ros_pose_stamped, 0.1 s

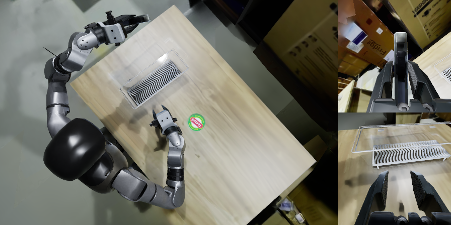R 259 -49 70, 43 81 -39, 89 -46 2, 34. L 409 129 345, 90 -35 -27, -44 -63 -64, 21. Camera 148 -177 1027, 13 9 -99, 57 -82 0
right_pose: {position: {x: 0.2587, y: -0.0488, z: 0.0697}, orientation: {x: -0.710, y: -0.437, z: -0.476, w: 0.280}}
right_gripper: {position: 0.0340}
left_pose: {position: {x: 0.4092, y: 0.1295, z: 0.3446}, orientation: {x: -0.681, y: 0.415, z: -0.594, w: 0.105}}
left_gripper: {position: 0.0207}

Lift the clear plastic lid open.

right_pose: {position: {x: 0.2533, y: -0.0443, z: 0.0667}, orientation: {x: -0.711, y: -0.431, z: -0.470, w: 0.295}}
right_gripper: {position: 0.0352}
left_pose: {position: {x: 0.4118, y: 0.1282, z: 0.3459}, orientation: {x: -0.681, y: 0.414, z: -0.593, w: 0.112}}
left_gripper: {position: 0.0000}
